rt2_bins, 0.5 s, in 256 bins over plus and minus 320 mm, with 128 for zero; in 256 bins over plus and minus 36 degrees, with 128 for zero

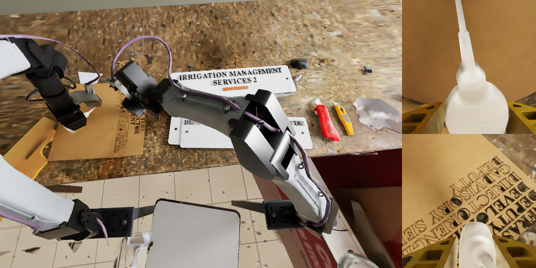R 383 220 75, 41 61 -68, 83 -56 0, 26. L 315 412 66, -22 19 -96, -73 -69 3, 50. Camera 60 -2 557, 37 -2 -93, -4 -100 1

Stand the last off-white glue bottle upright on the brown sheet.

0 128 128 129 129 127 128 200 128 128 129 128 127 128 136
